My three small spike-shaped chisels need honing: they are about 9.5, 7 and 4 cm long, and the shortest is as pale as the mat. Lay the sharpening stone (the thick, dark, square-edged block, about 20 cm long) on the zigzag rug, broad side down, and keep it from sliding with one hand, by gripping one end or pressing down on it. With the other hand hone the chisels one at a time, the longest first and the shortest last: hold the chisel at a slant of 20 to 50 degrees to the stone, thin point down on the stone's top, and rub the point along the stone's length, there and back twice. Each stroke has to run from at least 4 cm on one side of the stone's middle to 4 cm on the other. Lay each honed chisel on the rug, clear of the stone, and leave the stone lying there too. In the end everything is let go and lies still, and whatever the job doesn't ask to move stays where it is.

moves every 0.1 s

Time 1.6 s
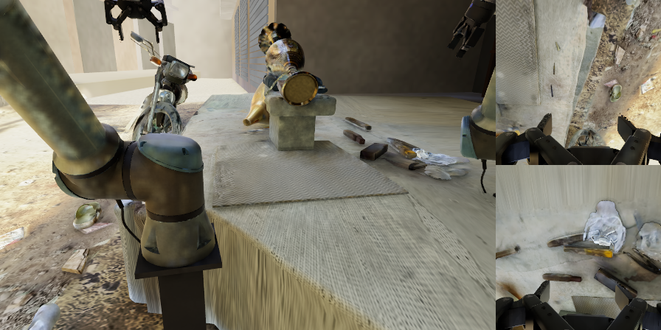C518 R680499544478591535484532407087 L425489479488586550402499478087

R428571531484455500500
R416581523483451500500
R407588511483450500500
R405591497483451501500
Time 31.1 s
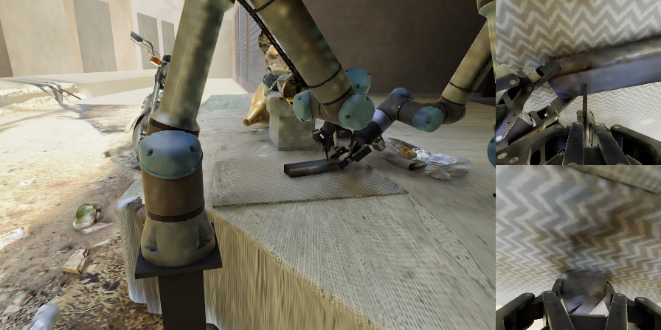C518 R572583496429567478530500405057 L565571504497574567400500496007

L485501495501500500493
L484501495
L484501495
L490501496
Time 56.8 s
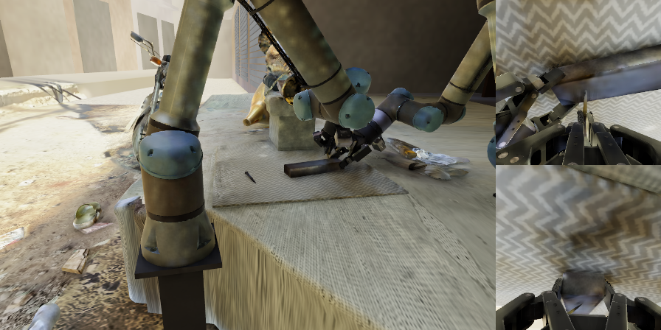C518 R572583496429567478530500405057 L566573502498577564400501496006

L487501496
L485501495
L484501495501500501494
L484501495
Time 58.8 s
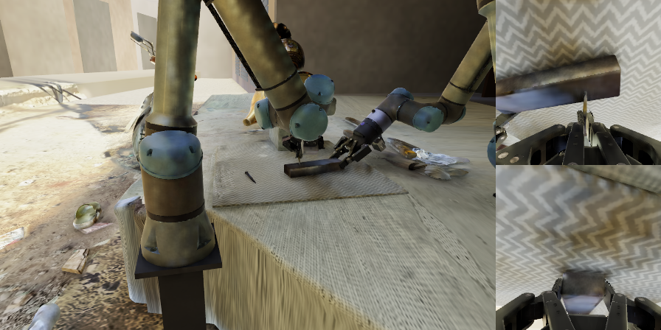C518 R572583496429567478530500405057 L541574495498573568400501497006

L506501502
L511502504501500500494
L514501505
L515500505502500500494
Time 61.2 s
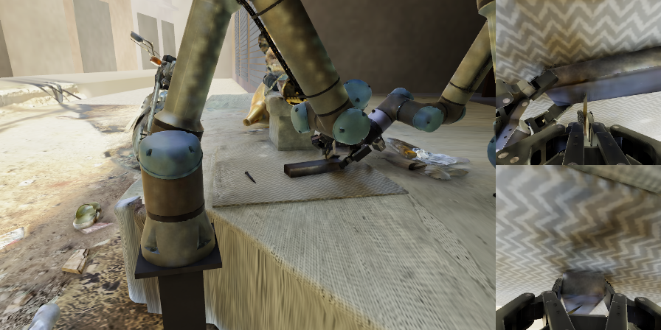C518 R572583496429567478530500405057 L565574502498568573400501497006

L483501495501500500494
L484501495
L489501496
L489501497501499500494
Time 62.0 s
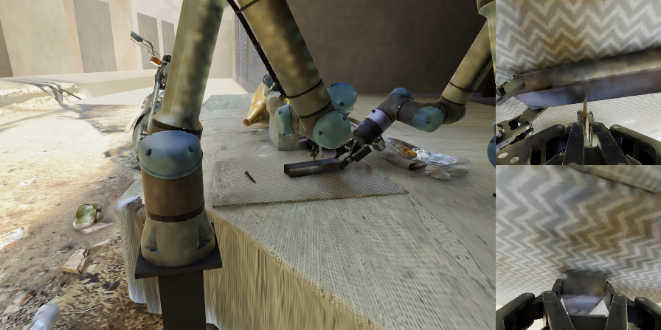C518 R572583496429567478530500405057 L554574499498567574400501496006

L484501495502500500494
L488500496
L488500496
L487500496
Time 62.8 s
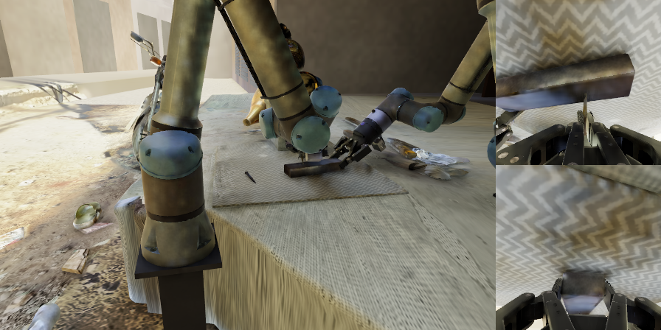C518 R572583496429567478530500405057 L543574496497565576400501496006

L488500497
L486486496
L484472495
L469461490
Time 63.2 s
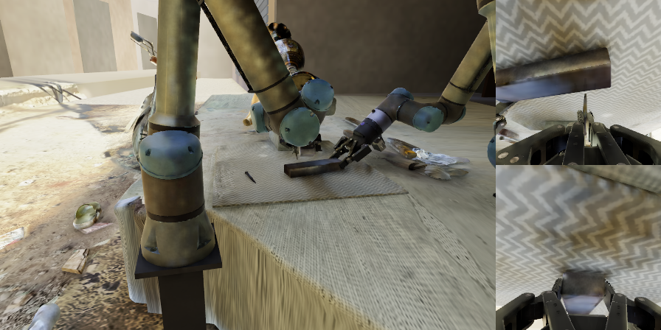C518 R572583496429567478530500405057 L537568494498564576400501496006

L458462487
L468476490
L487490496
hold
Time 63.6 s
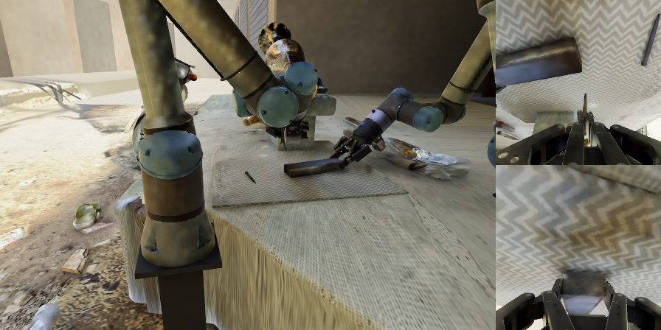C518 R572583496429567478530500405057 L528560491498565576400501496006

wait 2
L497505500498499500494
L489517499492497500494
L478532497485494500494
L469543493478490499494
L466547487474488497494
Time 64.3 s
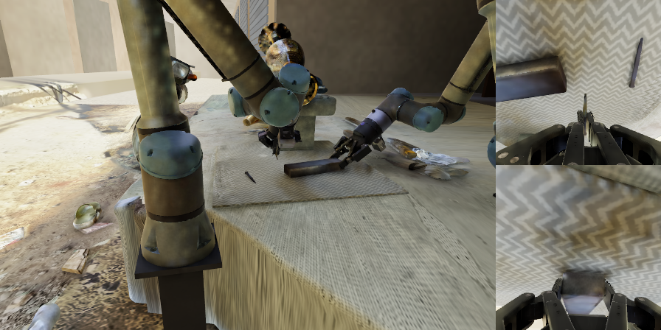C518 R572583496429567478530500405057 L520572490492578562401500487006

L467545483473486495494
L471538481475487494494
L478528483480489495494
L487517487487493496494
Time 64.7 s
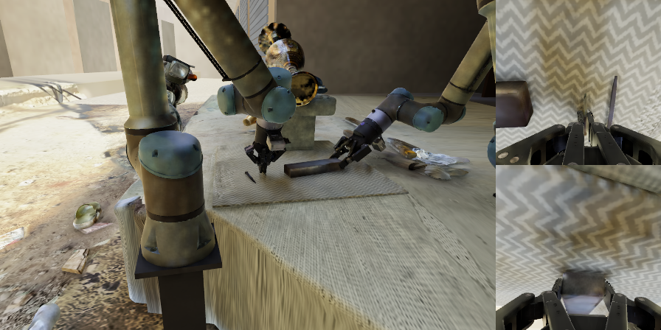C518 R572583496429567478530500405057 L510585483490593535404500472006

L495508494494497498494
L498502498
hold
hold
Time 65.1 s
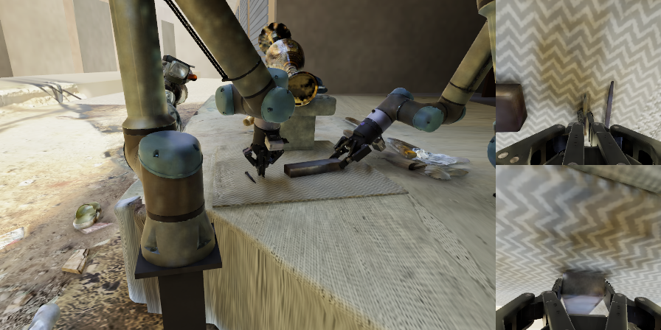C518 R572583496429567478530500405057 L509586483491594531404500470006

hold
L500501500
L500502500
L500503500
L500503500
L499503499
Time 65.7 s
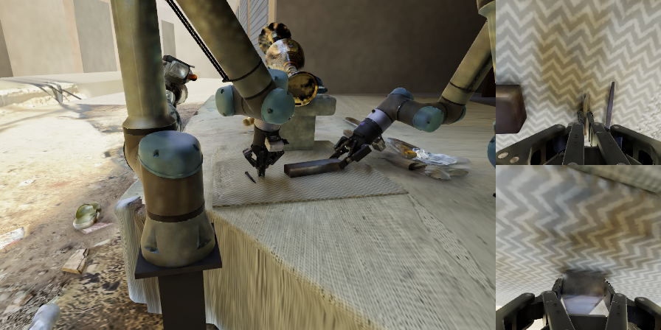C518 R572583496429567478530500405057 L509587483491595531404500471006

L499502499
L499502499
L500502500
L500503500
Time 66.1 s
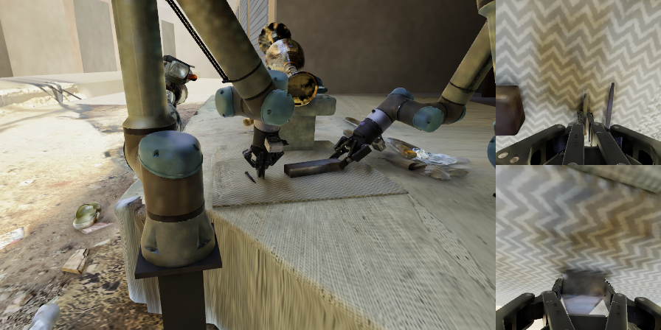C518 R572583496429567478530500405057 L509587482491595531404500471006

L500503500
L500503500
L500500500
hold
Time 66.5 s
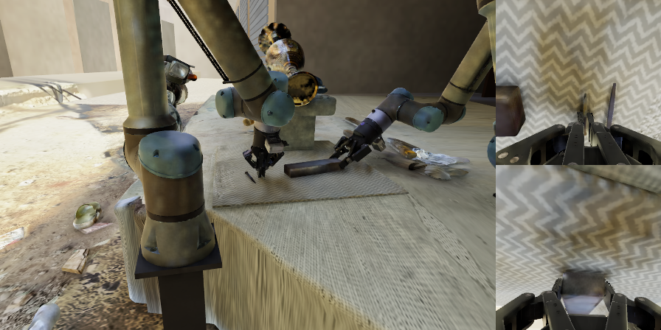C518 R572583496429567478530500405057 L509588483491595531404501470006

L500499500
hold
hold
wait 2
L500500500500500500515
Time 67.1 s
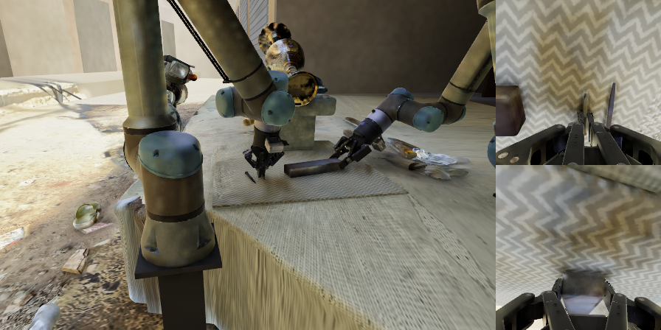C518 R572583496429567478530500405057 L509587483491595531404500471006

L500500500500500500515
L500499500500500500515
L500499500500500500506
L500498500
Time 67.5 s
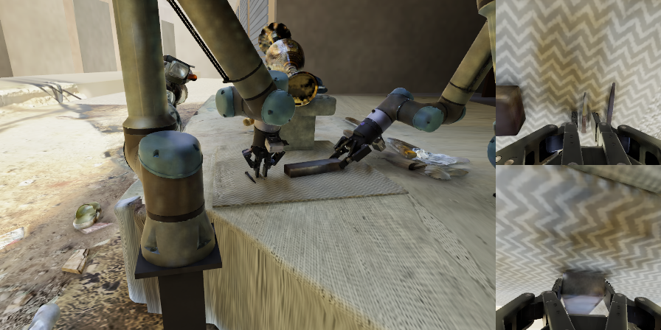C518 R572583496429567478530500405057 L509587483491595531404500471021

L500497500
L500475500
L500454500
L501460500
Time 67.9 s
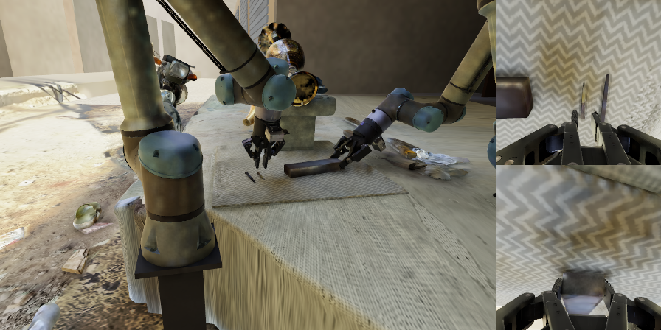C518 R572583496429567478530500405057 L509577483491595531404500471021

L500483500
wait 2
L497501501
L488502505498499500500
L475504510495497501500
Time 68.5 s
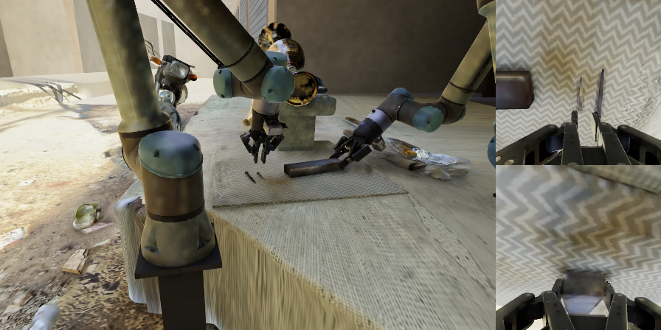C518 R572583496429567478530500405057 L507576484490595530405500470021

L463505515492496501500
L453506518491495500500
L443507519490494499500
L436508517489494498500
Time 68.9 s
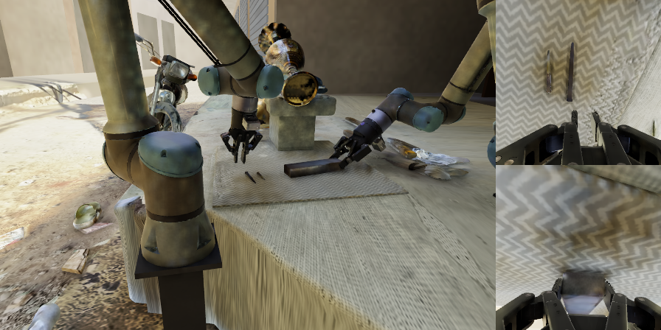C518 R572583496429567478530500405057 L492578489489597520407497465021

L432508515489494496500
L431507511490494494500
L431506508492493493500
L435505504493494493500
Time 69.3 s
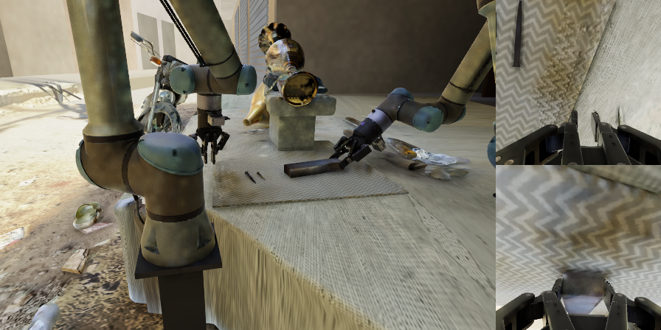C518 R572583496429567478530500405057 L464580495495600505410498457021

L441504501494494493500
L450503499496496494500
L462502498498496495500
L476502498499498497500
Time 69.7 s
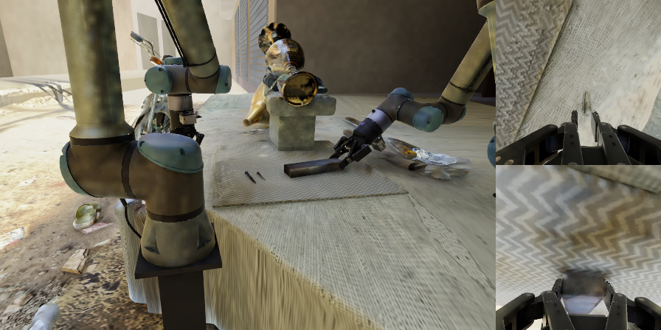C518 R572583496429567478530500405057 L447582495502600500412502452021

L490501499
L498500500
hold
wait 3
L501512501
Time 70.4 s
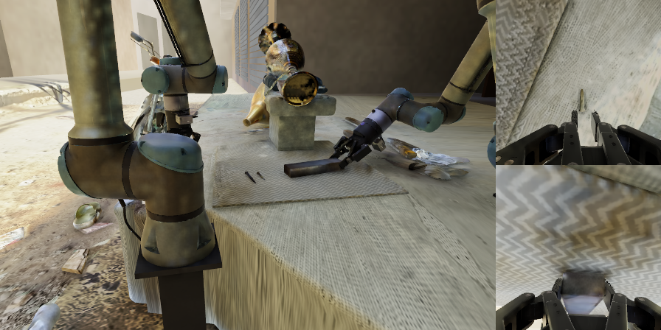C518 R572583496429567478530500405057 L445582495503600500413503451021

L501533501500499500500
L501542499
L500527498
L500508498
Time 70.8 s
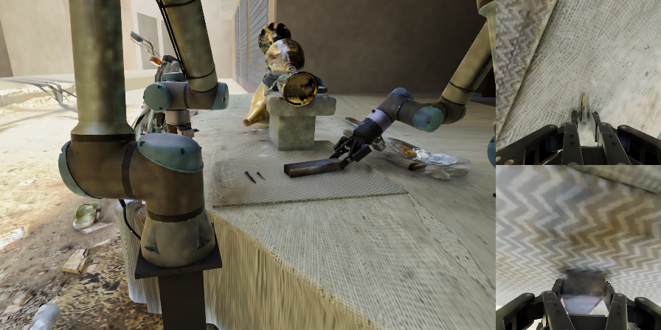C518 R572583496429567478530500405057 L446593495503600500413503451021

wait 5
L500501500
hold
L500502500
L500502500
L500502500
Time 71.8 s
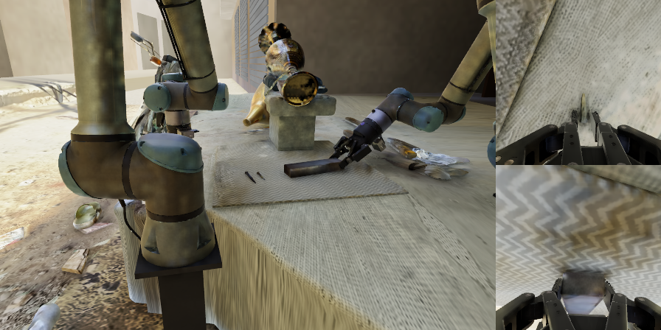C518 R572583496429567478530500405057 L445593494503600500413503451021

L500502500
L500502500
L500502500
L500502500
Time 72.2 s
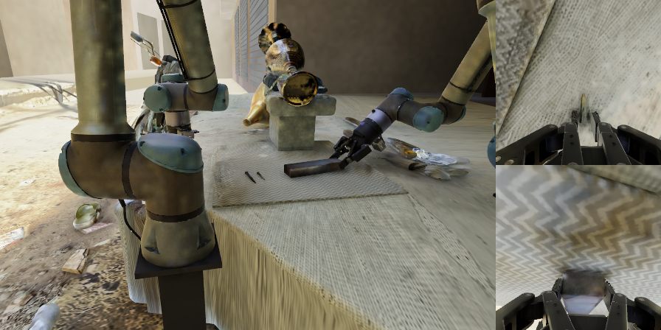C518 R572583496429567478530500405057 L445593494503600500413503451021

hold
L500502500
hold
L500502500
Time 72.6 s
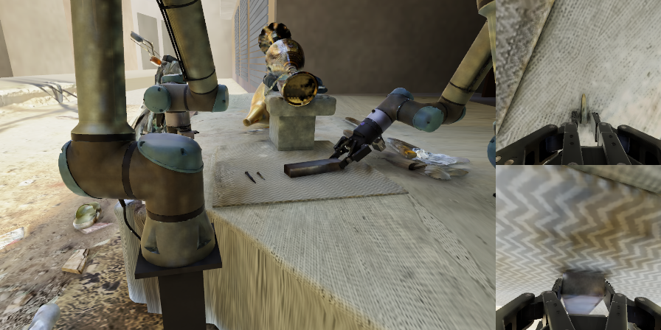C518 R572583496429567478530500405057 L445594495503600500413503451021

L500502500
L500502500
L500500500
L500500500
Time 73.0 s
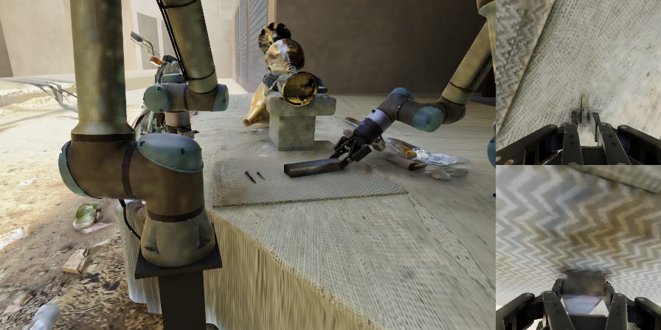C518 R572583496429567478530500405057 L445594494503600500413503451021

hold
hold
L500499501501500500479
L500499501501500500479
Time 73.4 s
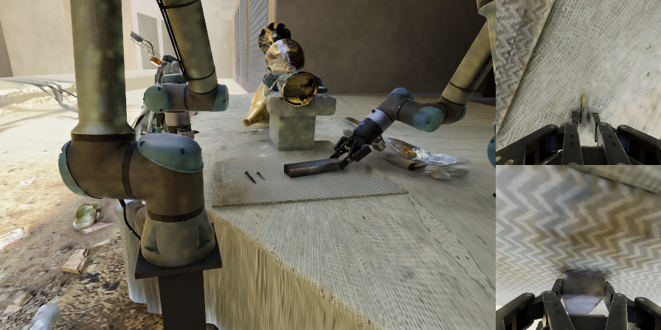C518 R572583496429567478530500405057 L445594495503600500413503451016

L500500500500500500480
L500500500500500500490
L500500500500500500490
L500500500500500500490
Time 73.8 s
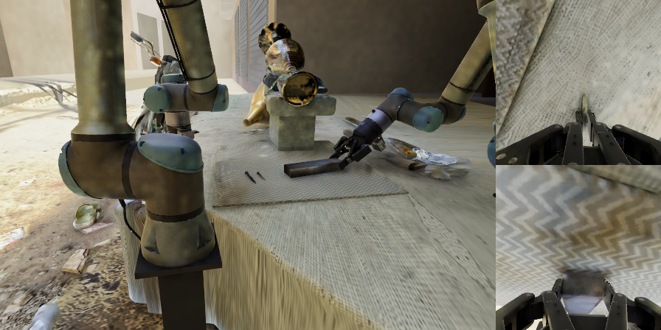C518 R572583496429567478530500405057 L446594495503600500413503451010

hold
hold
hold
hold
L500482500
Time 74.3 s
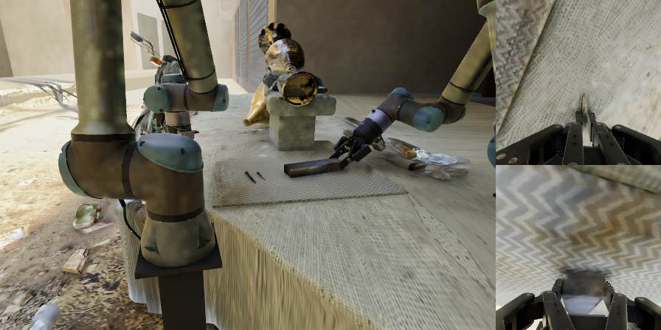C518 R572583496429567478530500405057 L445593494503600500413502451010

L500465500
L500446501
L500442501
L500443501
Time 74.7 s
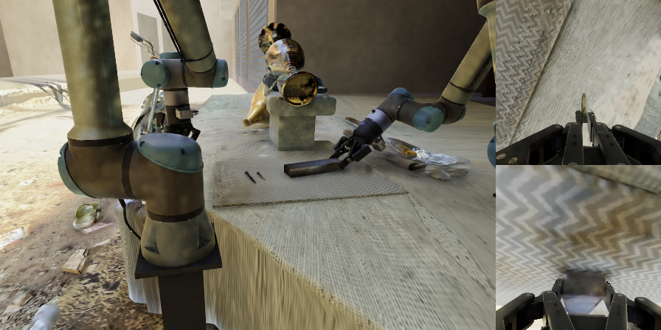C518 R572583496429567478530500405057 L446575494503600500413502451010

L500449501
L500470500
L500487500
hold
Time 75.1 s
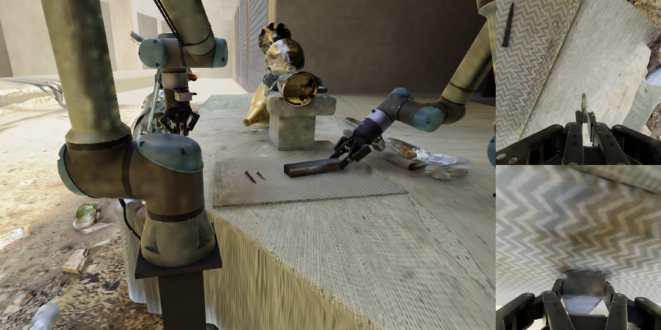C518 R572583496429567478530500405057 L446565495503600500413503451010

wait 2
L503501502501501501490
L513504507502503503490
L527508514503505506490
L543512519505508508490
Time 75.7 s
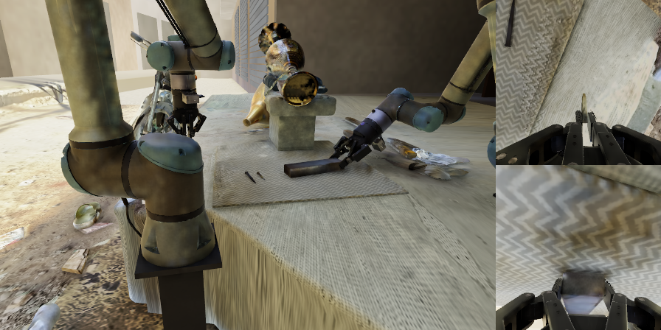C518 R572583496429567478530500405057 L452567498498600503411500455010

L557514522507510510490
L571514522510512510490
L583513520512513510490
L592512514515514509490
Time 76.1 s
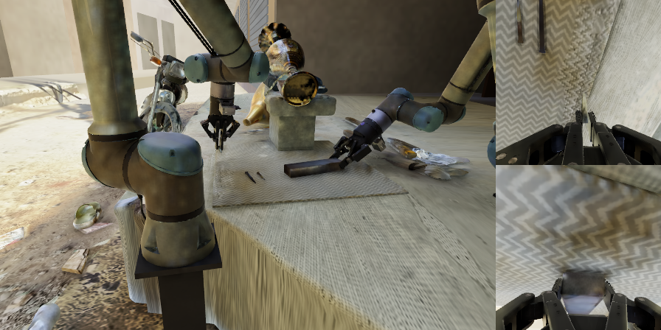C518 R572583496429567478530500405057 L479571505488598518405494468010

L598510506517515508490
L600507497518514505490
L599504489518514502490
L592501482517513499490
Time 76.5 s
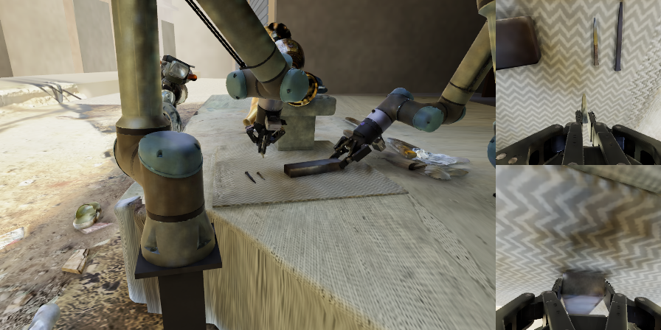C518 R572583496429567478530500405057 L515573503488590542401494484010

L582499477515512498490
L568498476512509497490
L551498479509507497490
L531499485506504498490
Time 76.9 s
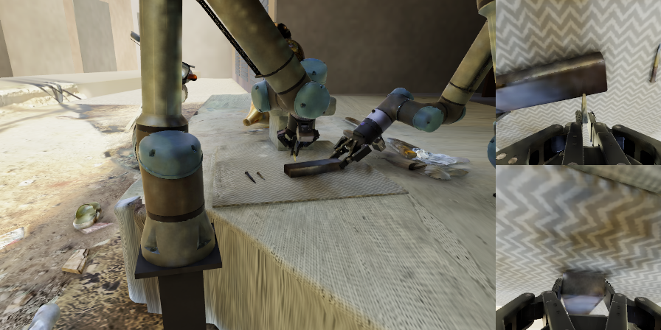C518 R572583496429567478530500405057 L538573495497583555400500495010

L513500493503502499490
L503501498
hold
hold
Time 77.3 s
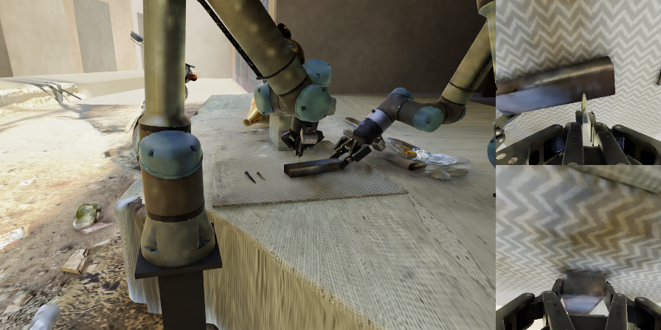C518 R572583496429567478530500405057 L540573494498582557400500496010

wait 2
L500502500
L500502500
L500502500
L500502500
L500502500
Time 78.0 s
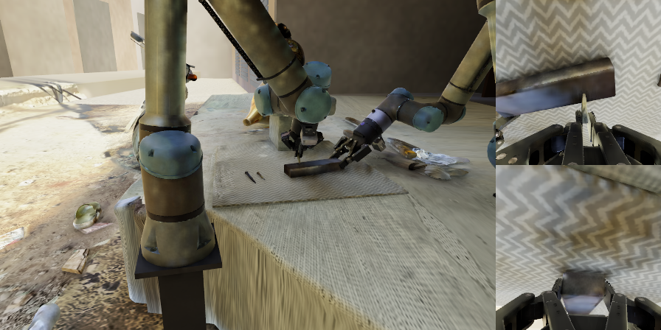C518 R572583496429567478530500405057 L540573494498582557400500496010

L500502500
L500502500
L500503500
L500502500
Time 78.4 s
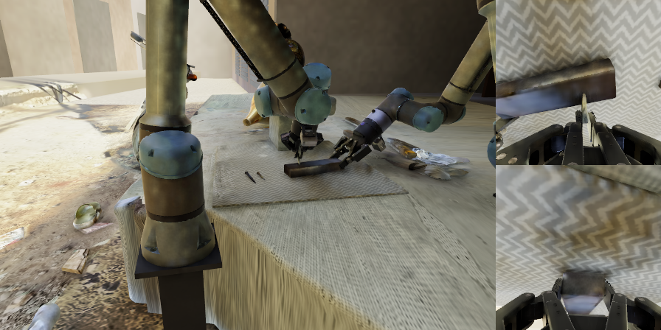C518 R572583496429567478530500405057 L540574494498582557400500496010

L500502500
L500502500
L500502500
L500500500
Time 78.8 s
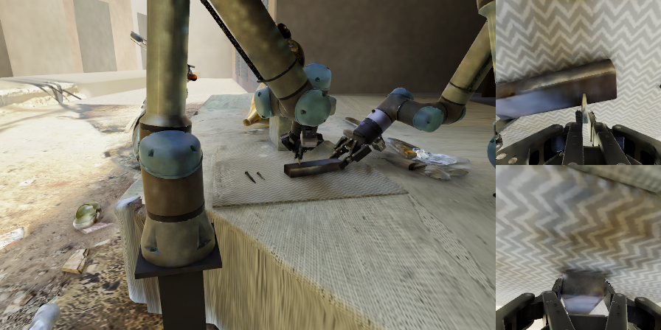C518 R572583496429567478530500405057 L541575494498582557400500496010

hold
hold
L501498500
L501498500
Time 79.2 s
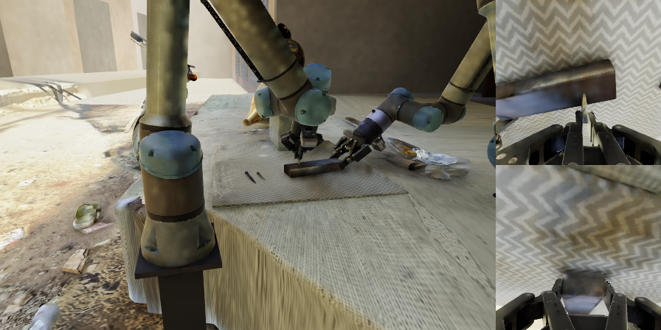C518 R572583496429567478530500405057 L540575494498582557400500496010

L505499502
L508501503
L513501504501500500490
L514501504
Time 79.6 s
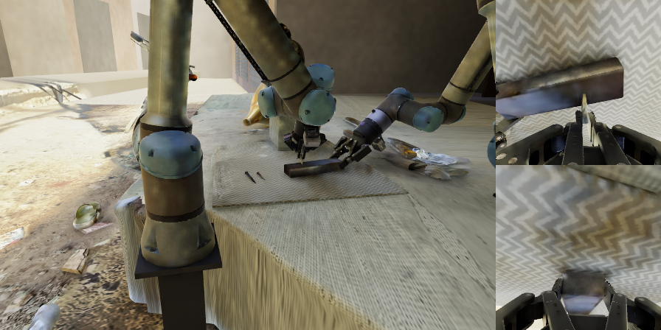C518 R572583496429567478530500405057 L543575495498582557400500496010

L516500505502500500490
L516500506
L511500504
L511499504501500500490
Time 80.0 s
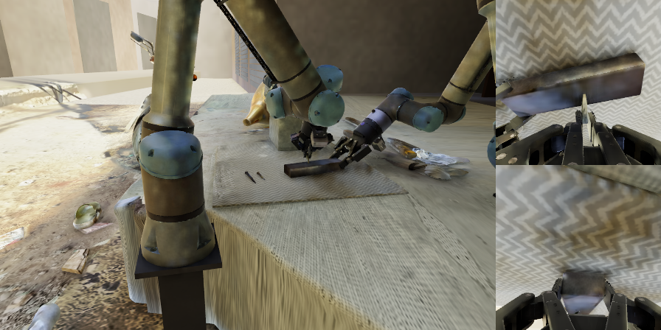C518 R572583496429567478530500405057 L548575497498581558400500496010

L512500503
L516499505502500500490
L516500505
L516499505
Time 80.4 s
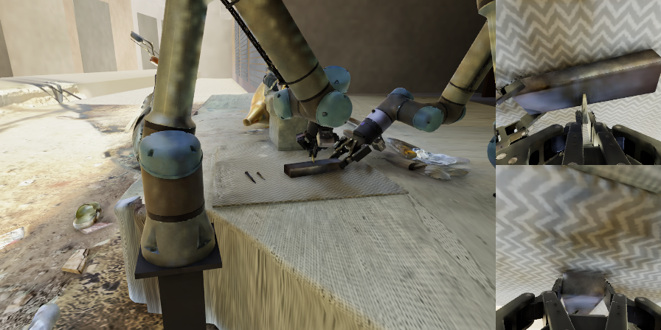C518 R572583496429567478530500405057 L554575498498580560400500497010

L516500505501500500490
L512500504
L512500504502500500490
L513499504
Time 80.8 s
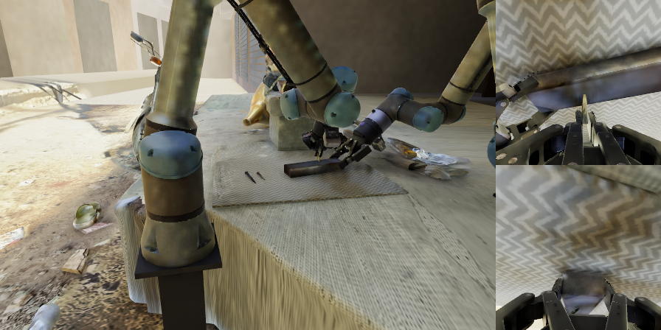C518 R572583496429567478530500405057 L558574500498579561400501497010

L516500505
L516500505501500500490
L516500505
L516499505502500501490
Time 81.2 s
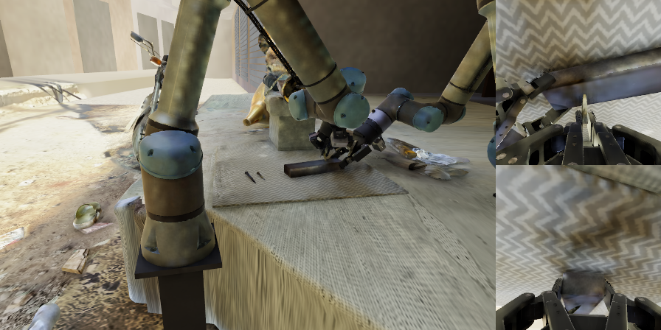C518 R572583496429567478530500405057 L564574502498579562400501497010

L512500504
L503500500
L494500498
L488501496501500500490
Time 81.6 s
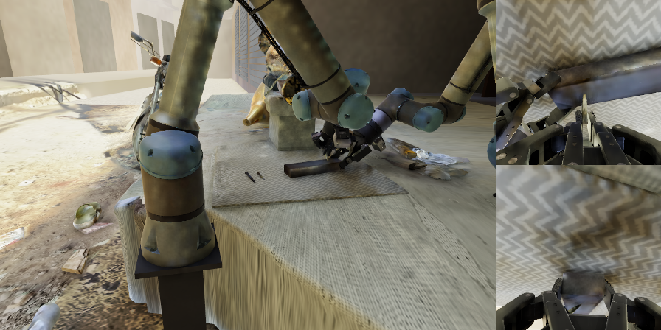C518 R572583496429567478530500405057 L565574502498578563400500497010

L486501495
L484501495502500500490
L484500494
L489500497
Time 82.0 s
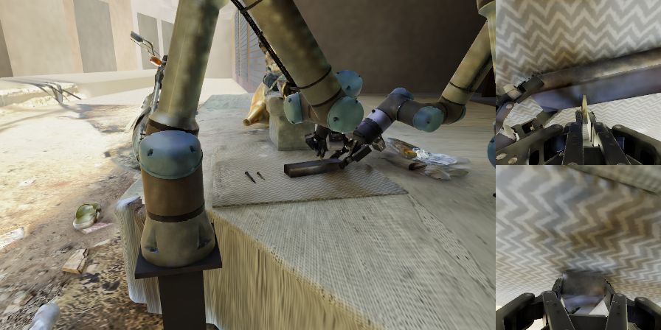C518 R572583496429567478530500405057 L560575500498577564400500497010

L490499496501500500490
L489499496
L484499495502500500490
L484500495
